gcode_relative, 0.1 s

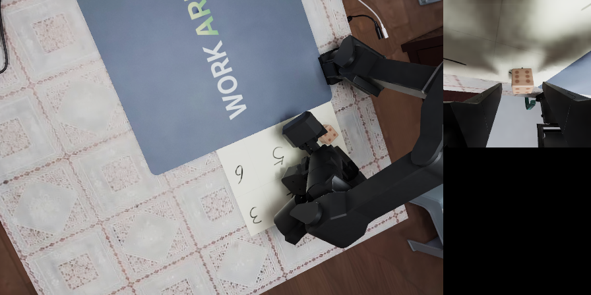R 89 122 36, -57 -21 -79, 34 -94 0, 56. Camera 427 -85 748, -18 18 -97, -89 38 24

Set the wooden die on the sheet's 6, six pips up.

G91 G1 X-0.7 Y-0.1 Z-2.2 A0.0 B0.0 C0.0 S47.9
